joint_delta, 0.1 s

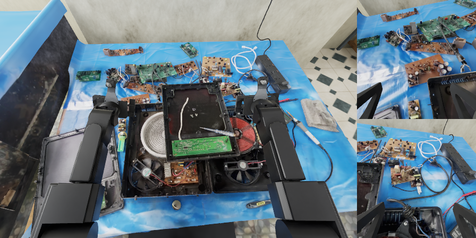R joints -6 9 1 -86 0 -1 34, 609 -271 165, 85 -10 -52, -3 -99 14, 99. L joints 5 -9 -1 86 1 -3 -35, 603 260 153, 83 4 -56, -5 -99 -14, 99. Torso joints 33. Base. Camera 218 26 673, 50 -1 -87, 0 -100 0

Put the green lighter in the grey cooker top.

L484422487513540401493500 B500500498
